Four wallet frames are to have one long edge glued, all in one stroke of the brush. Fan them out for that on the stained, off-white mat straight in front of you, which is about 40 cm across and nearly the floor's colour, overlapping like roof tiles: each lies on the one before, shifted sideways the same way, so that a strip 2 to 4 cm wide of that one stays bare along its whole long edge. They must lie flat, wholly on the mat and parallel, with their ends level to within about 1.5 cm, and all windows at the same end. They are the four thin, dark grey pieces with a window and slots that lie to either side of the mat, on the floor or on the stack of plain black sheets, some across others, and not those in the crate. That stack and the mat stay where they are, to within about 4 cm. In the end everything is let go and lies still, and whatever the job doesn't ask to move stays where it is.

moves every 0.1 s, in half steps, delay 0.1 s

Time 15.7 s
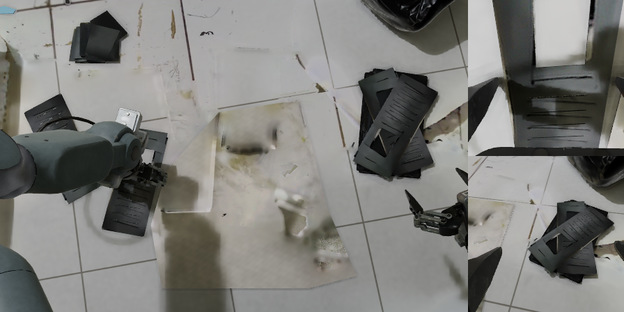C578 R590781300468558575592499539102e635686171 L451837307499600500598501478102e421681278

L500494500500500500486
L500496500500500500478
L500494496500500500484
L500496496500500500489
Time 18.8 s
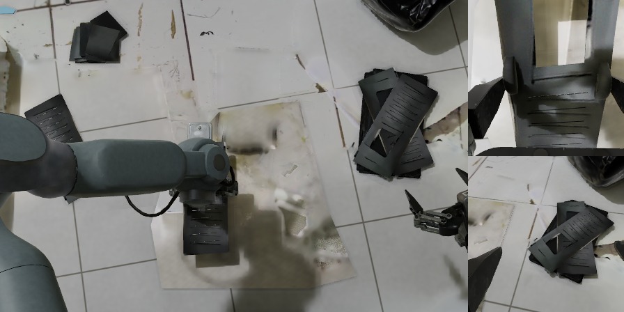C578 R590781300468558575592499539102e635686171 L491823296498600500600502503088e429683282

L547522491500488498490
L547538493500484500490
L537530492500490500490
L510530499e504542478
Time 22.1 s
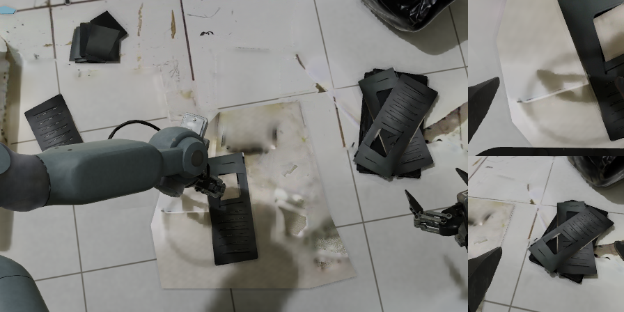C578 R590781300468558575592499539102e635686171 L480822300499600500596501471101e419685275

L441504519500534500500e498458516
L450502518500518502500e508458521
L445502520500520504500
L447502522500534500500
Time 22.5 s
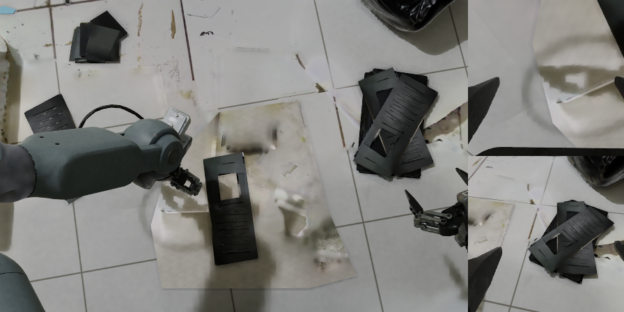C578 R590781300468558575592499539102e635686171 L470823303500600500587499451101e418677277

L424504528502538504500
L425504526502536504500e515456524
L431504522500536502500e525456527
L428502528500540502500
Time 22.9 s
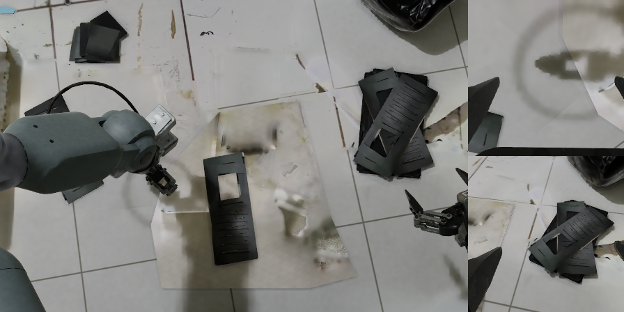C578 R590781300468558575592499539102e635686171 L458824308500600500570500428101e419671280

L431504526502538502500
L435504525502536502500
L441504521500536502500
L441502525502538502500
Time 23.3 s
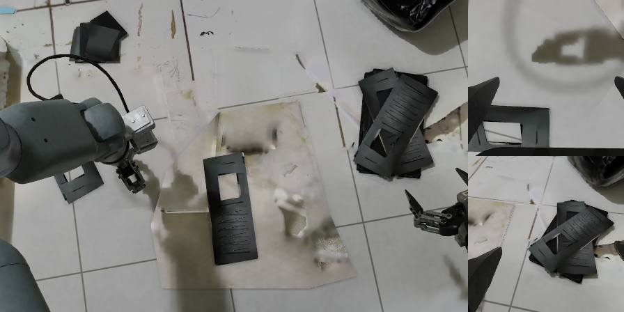C578 R590781300468558575592499539102e635686171 L445825311500600500547500412101e422667282

L445502524502538502500
L445502522500536502500
L449502522500538502500
L449502522502538502500
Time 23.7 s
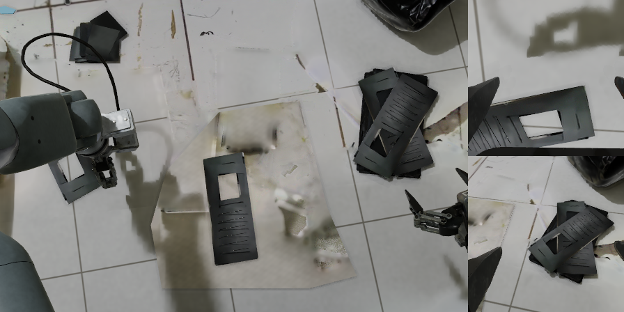C578 R590781300468558575592499539102e635686171 L435826315500600500519500402101e424667284

L452502519502538502500
L454504517500538502500
L458504517500536502500
L458504517500536502500e496512496
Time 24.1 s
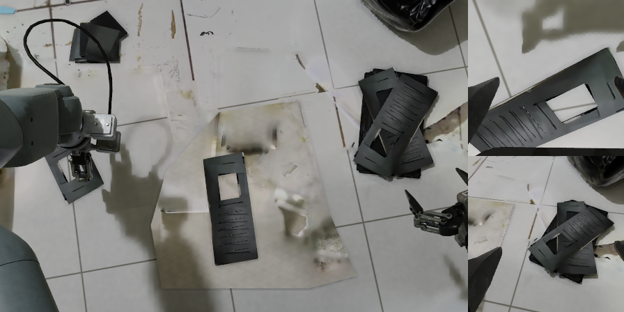C578 R590781300468558575592499539102e635686171 L427827319500600501491501400101e425667285

L460504514500538500500e494512495
L464504514502536498500
L464504514502538502500
L466504512500538502500
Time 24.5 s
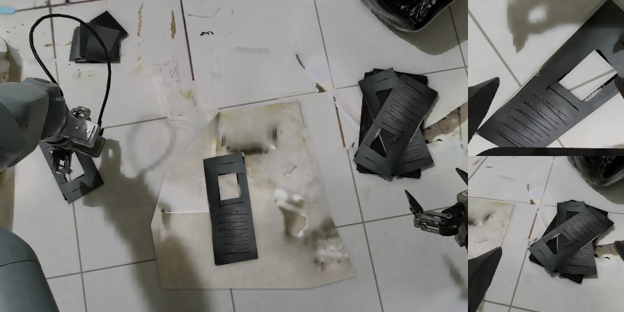C578 R590781300468558575592499539102e635686171 L419828321500600501463501407101e426670284

L472504513500538500500
L468504514502538502500
L473504511500538502500
L479504510500534500500
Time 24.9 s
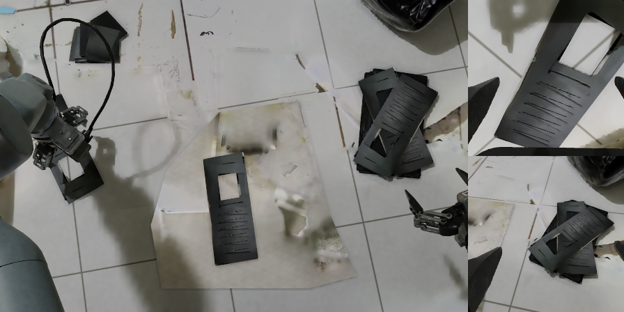C578 R590781300468558575592499539102e635686171 L415828323500600500438500422101e428672285

L485502508502522500500e494510495
L485502506500520502500e494508495
L489504507500526500500
L491502509502524500500
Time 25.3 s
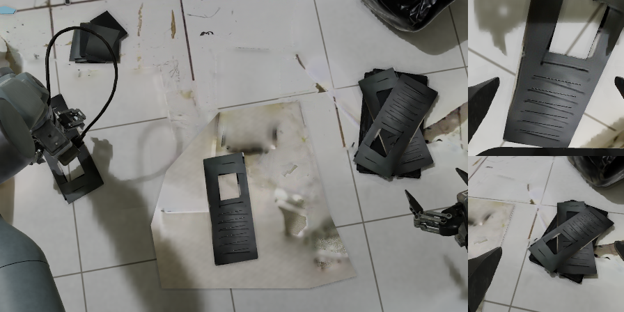C578 R590781300468558575592499539102e635686171 L412829324500600500424501435101e428674285

L489502505500528500500
L487504505500536500500
L489504507500520502500
L494500501
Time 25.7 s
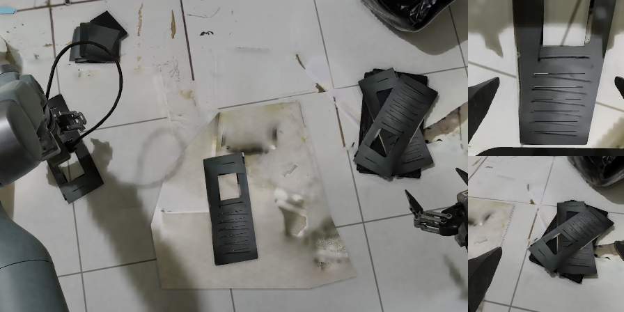C578 R590781300468558575592499539102e635686171 L410830325501600501414501450101e430675285

Le492500497
hold
L504500504
hold
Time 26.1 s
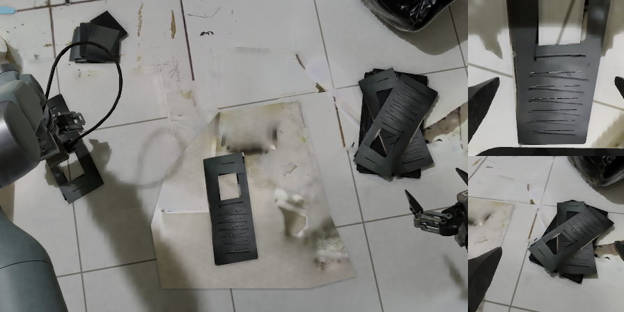C578 R590781300468558575592499539102e635686171 L410830325500600500413500450101e429676285

hold
hold
hold
L500504496500502500500
L501508490
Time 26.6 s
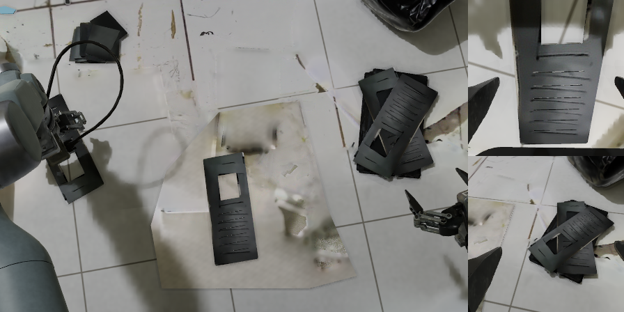C578 R590781300468558575592499539102e635686171 L410830325500600500413500451101e429676285

L501506492
L501508490500502498500
L503512492500504498500
L501510492
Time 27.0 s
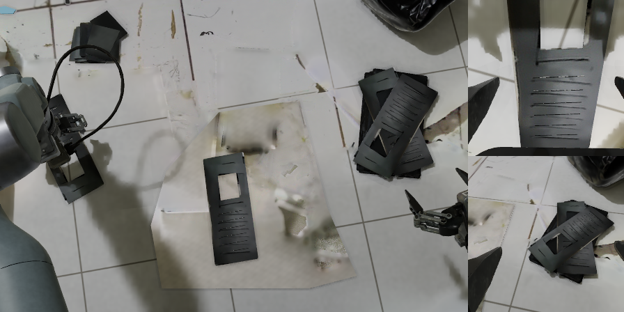C578 R590781300468558575592499539102e635686171 L410832323501600500412501452101e429677284

L498508496500502502500
L500510498500504500500
L500508496
L498508496
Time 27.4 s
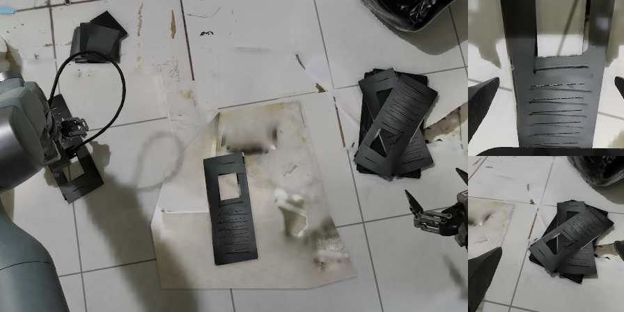C578 R590781300468558575592499539102e635686171 L410834322501600500411501454101e430679284

L500512498
L502510498
L504508500
L504506502
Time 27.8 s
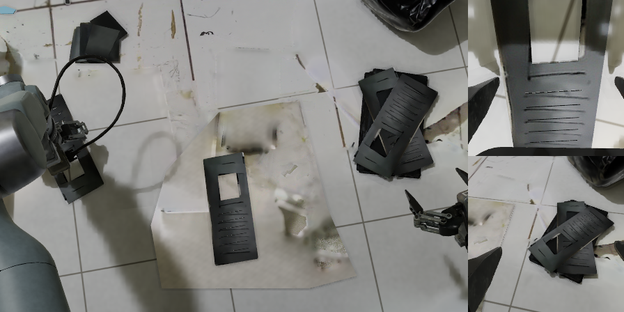C578 R590781300468558575592499539102e635686171 L410835322500600500411500454101e430681283

L504508502e493508493
L504510500
L502510502
L500508500
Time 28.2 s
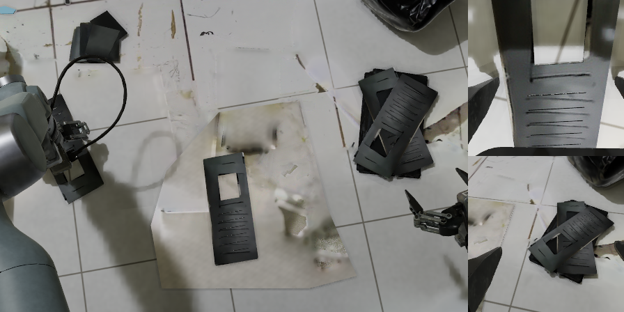C578 R590781300468558575592499539102e635686171 L410837322501600500411501454101e429682282

L502508500
L500500500
L500500500
hold
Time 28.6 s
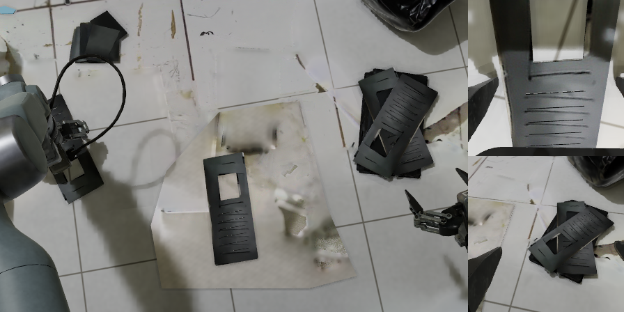C578 R590781300468558575592499539102e635686171 L410837323501600500411501454102e429683282

hold
L500500500500500500486
L500498498500500500486
L500498498500500500478
L499498494500500500484
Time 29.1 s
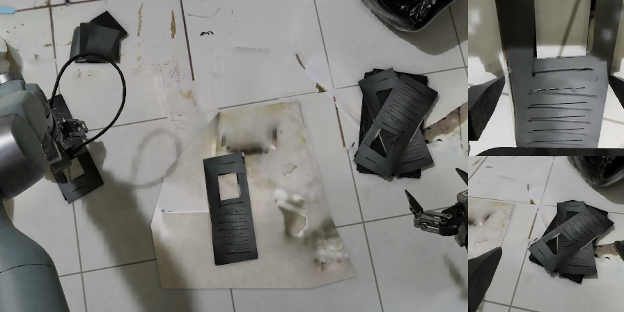C578 R590781300468558575592499539102e635686171 L410836324501600501411501454090e429682282

L501500492500500500489
L501500492498500500489
L498488496498500500489
L498476498
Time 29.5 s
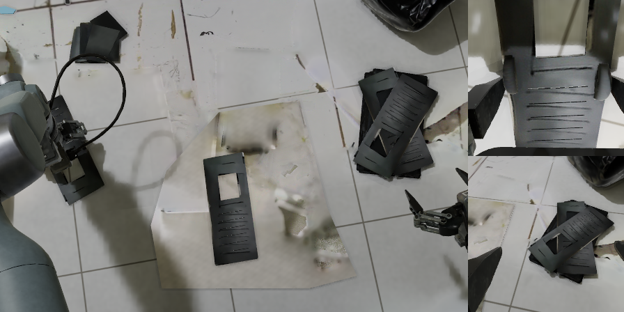C578 R590781300468558575592499539102e635686171 L410836323501600500411501454088e428679283

L498454500
L500438500
L500458500
L500486500
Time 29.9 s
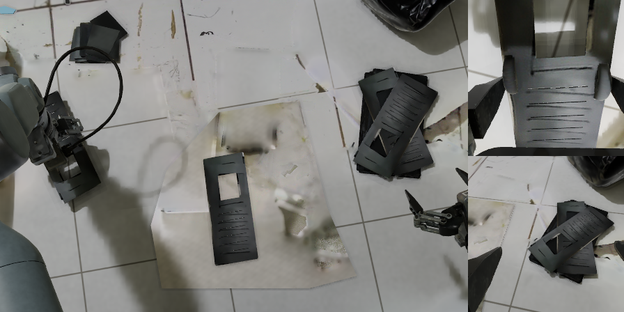C578 R590781300468558575592499539102e635686171 L410826324501600500411501454088e427672284

L499502494
L498502496
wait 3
L509490495500484502490
L521480492500468502490
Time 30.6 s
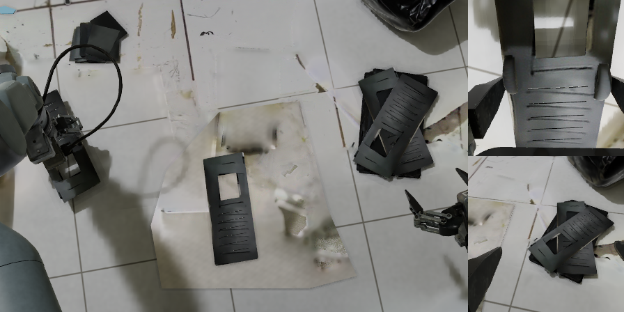C578 R590781300468558575592499539102e635686171 L410826322500600500414500450088e426669284

L543480493502464498490
L553486490502464496490
L560492483500464498490
L560494485500464498490
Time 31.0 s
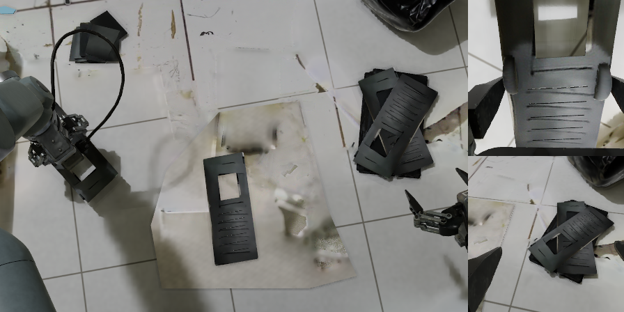C578 R590781300468558575592499539102e635686171 L418823319499600501431500428088e424665284

L562496485500464498490e487494492
L558498484500462498490e485498490
L564500485500462496490
L562500485500464498490
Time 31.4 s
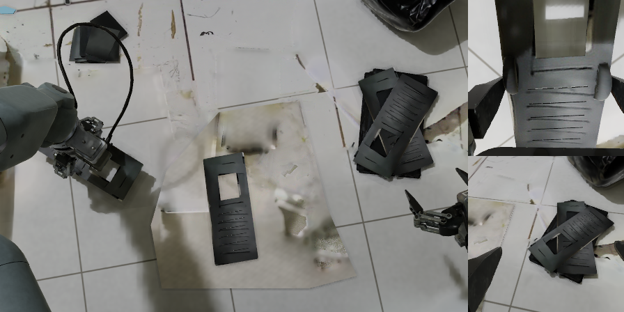C578 R590781300468558575592499539102e635686171 L429823316499600501454501411088e422663283

L560498485500464498490
L560498483500464498490
L558500482500464498490
L560500483500464498490
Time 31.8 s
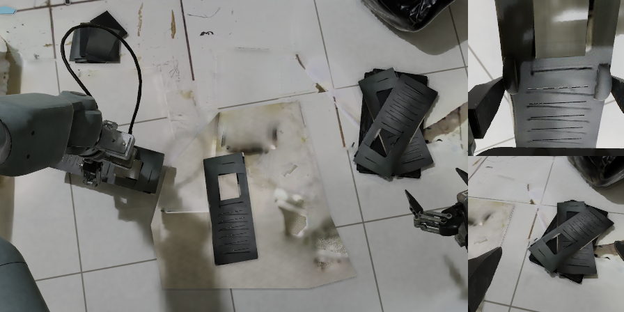C578 R590781300468558575592499539102e635686171 L439823313499600501480501402088e421664282

L560500485500464498490e485518488
L560500485500464498490e483522486
L562500485500462496490
L562500485500464496490
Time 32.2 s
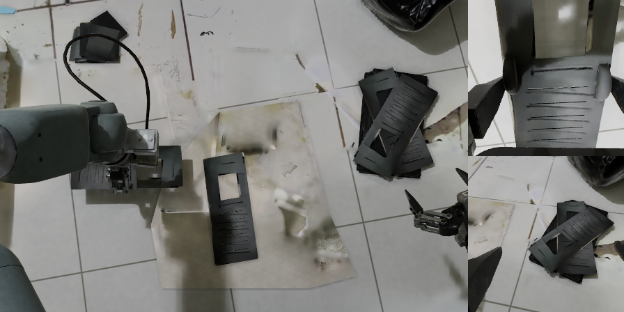C578 R590781300468558575592499539102e635686171 L450823309499600501508501400088e419668281

L560500485500464498490
L560500483500464498490
L560500483500464498490
L558500484500462498490e514516504
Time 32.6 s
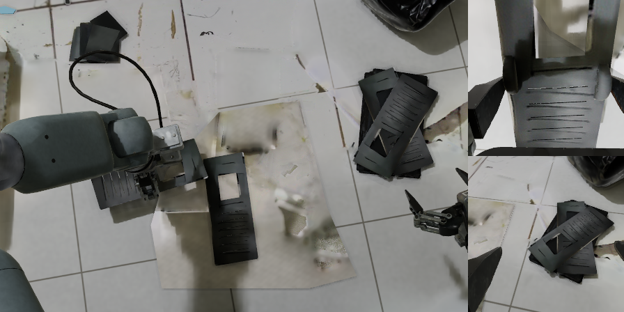C578 R590781300468558575592499539102e635686171 L461823306498600501535501406088e418673279

L560500485500462498490e519514508
L556498486502466500490
L556498484500466500490
L561500481500464498490e516522504
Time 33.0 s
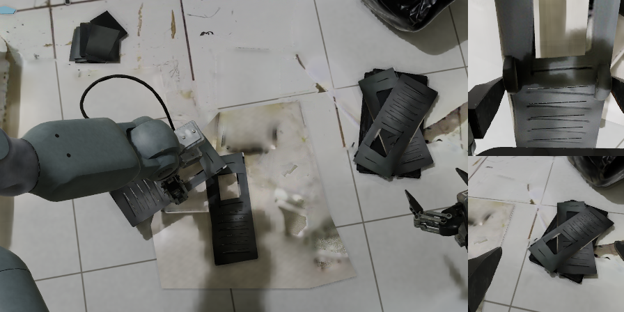C578 R590781300468558575592499539102e635686171 L472823302498600501560502420088e420677279

L560500487500464498490e523516509
L556498484500466500490
L556500486502464498490
L560500485500464498490e527516511
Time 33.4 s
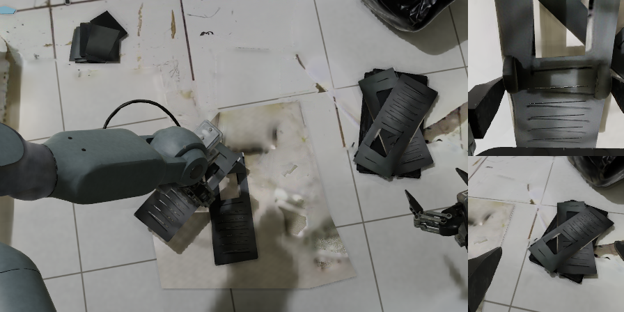C578 R590781300468558575592499539102e635686171 L482823299498600501580502440088e424682279

L560498483500464498490e534510516
L555498492502466500490
L552500486500464500490
L558500484500462498490
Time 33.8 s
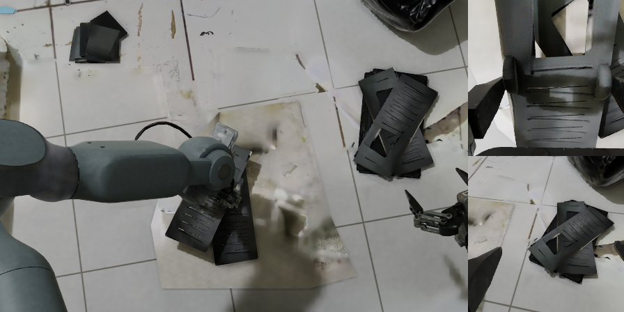C578 R590781300468558575592499539102e635686171 L494823296498600500593502464088e429687280

L556504486500462498490
L554508486500464498490
L546514489500464500490
L539518490500462500490
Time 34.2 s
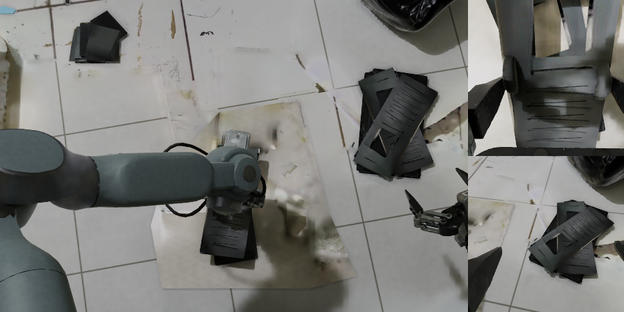C578 R590781300468558575592499539102e635686171 L504825292498600500600502491088e433695278

L529524495500464500490e513552473
L521528496500468500490e510554469
L512534497500480500490
L506536499500494500490
